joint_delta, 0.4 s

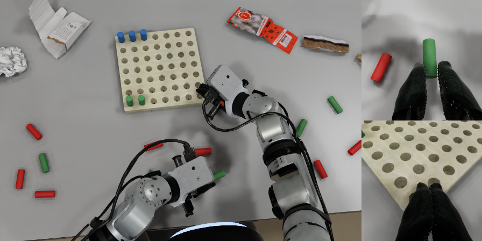R joints -33 -16 13 50 4 7 40, 407 -61 23, 59 64 -49, 74 -67 1, 0. L joints -10 22 -46 -28 3 55 -33, 206 -48 42, 24 -75 -62, -96 -28 -4, 12. Camera 7 31 963, 34 -4 -94, -11 -99 0

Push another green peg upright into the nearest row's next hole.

R508499504494497519498500 L361658272549763149548488
